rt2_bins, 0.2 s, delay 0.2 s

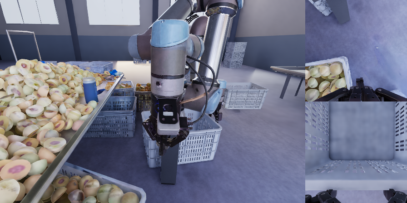R -341 -24 243, 0 -1 -100, 24 -97 1, 88. L 50 656 520, 1 1 -100, -89 46 -1, 0. Camera 62 991 804, 5 -92 -38, -100 -6 1

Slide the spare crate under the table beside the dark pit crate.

0 139 131 128 128 128 128 0 128 128 128 128 128 128 255
